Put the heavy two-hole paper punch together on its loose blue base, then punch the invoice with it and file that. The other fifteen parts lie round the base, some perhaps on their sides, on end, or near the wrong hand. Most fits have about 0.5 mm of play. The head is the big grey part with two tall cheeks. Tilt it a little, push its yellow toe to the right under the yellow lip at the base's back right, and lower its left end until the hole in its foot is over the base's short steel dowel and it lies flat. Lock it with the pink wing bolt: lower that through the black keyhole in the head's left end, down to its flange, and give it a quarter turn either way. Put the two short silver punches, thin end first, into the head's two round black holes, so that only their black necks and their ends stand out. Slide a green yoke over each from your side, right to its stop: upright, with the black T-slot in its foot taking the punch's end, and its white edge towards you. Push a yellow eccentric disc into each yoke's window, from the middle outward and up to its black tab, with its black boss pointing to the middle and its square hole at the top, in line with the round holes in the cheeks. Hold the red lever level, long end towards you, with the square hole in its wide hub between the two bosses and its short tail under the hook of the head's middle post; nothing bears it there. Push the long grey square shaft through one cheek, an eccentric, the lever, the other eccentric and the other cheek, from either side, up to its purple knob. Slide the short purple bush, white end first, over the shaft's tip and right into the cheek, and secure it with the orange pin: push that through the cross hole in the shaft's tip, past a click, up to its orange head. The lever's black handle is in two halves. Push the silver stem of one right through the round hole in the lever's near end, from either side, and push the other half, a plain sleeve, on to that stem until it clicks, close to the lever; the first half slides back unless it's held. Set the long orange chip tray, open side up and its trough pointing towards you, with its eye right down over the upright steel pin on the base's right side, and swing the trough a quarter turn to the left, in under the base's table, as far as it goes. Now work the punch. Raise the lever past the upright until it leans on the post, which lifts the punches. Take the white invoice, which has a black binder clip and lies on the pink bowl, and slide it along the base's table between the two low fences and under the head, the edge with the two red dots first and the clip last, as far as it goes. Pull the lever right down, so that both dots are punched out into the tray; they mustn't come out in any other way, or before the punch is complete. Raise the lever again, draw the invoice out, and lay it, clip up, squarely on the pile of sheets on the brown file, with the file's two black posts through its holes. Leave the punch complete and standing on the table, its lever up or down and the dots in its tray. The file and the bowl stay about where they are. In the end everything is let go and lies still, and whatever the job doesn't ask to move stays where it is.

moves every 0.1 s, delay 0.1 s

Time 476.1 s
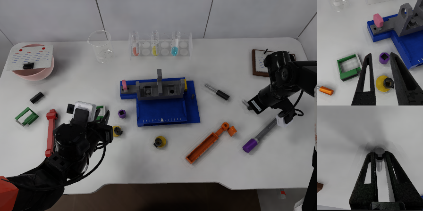C563 R581674336489598515420500440010 L462643317522535591597501476020

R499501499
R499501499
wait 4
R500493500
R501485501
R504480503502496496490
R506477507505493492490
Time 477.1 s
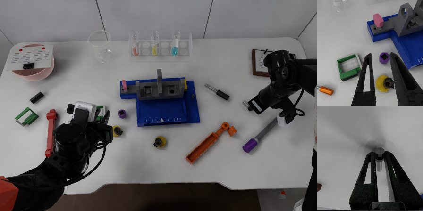C563 R581672335491599513421500439010 L462643317522535591597501476020

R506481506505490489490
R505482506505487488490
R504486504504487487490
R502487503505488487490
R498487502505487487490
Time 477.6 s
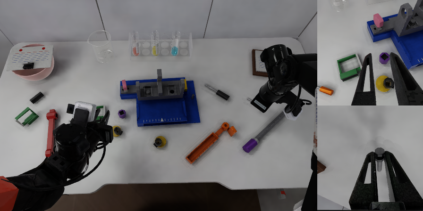C563 R584666336509598518437520425010 L462643317522535591597501476020

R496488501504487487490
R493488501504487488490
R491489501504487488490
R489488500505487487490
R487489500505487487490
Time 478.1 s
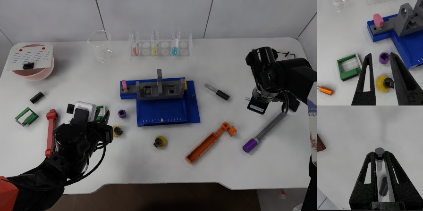C563 R581663335526592527462536415010 L462643317522535591597501476020

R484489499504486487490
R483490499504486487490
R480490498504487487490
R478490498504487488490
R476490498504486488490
